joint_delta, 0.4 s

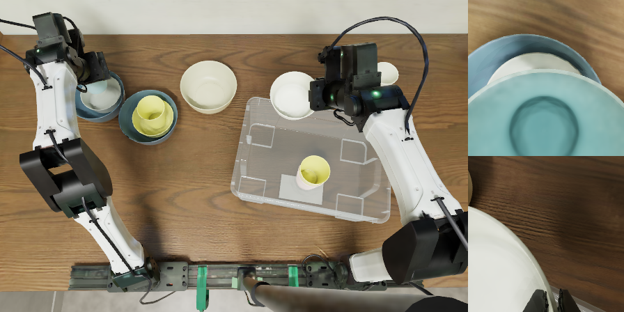R joints 9 93 82 -42 -9 0, 428 -162 221, 56 24 -79, 22 -97 -14, 7. L joints 17 122 114 -51 1 0, 506 416 168, 47 15 -87, 30 -95 0, 76. Camera 25 40 904, 32 -1 -95, 0 -100 1

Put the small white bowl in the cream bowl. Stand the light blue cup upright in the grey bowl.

R638708766474581615493 L510505493508501497482
